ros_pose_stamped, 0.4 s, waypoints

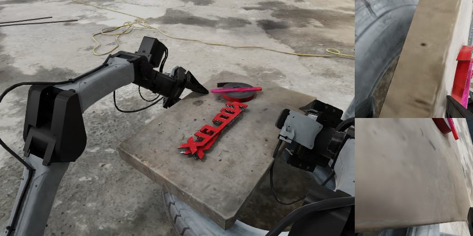R 376 -297 257, 83 35 -42, 53 -27 81, 98. L 501 -55 236, 18 -87 -45, 6 -45 89, 66. Camera -126 -109 630, 79 15 -59, 18 -98 0
right_pose: {position: {x: 0.3759, y: -0.2968, z: 0.2568}, orientation: {x: 0.618, y: 0.575, z: 0.504, w: 0.183}}
right_gripper: {position: 0.0976}
left_pose: {position: {x: 0.5007, y: -0.0546, z: 0.2365}, orientation: {x: 0.849, y: 0.073, z: 0.059, w: 0.520}}
left_gripper: {position: 0.0659}

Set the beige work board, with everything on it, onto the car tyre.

right_pose: {position: {x: 0.3576, y: -0.2960, z: 0.2809}, orientation: {x: 0.601, y: 0.573, z: 0.524, w: 0.187}}
right_gripper: {position: 0.0959}
left_pose: {position: {x: 0.4750, y: -0.1078, z: 0.2635}, orientation: {x: 0.840, y: 0.034, z: 0.042, w: 0.540}}
left_gripper: {position: 0.0593}
